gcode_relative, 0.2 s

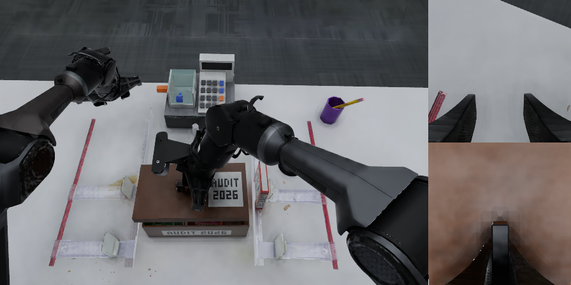R 267 6 133, -6 25 -97, 100 0 -7, 12. L 551 233 77, 41 18 -89, 39 -92 0, 40. Camera 13 -38 692, 54 0 -84, 0 -100 0

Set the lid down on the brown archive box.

T1 G91 G1 X-0.4 Y-1.1 Z-1.2 A0.0 B0.0 C0.0 S0.5
T2 G91 G1 X0.0 Y0.0 Z0.0 A0.0 B0.0 C0.0 S39.6
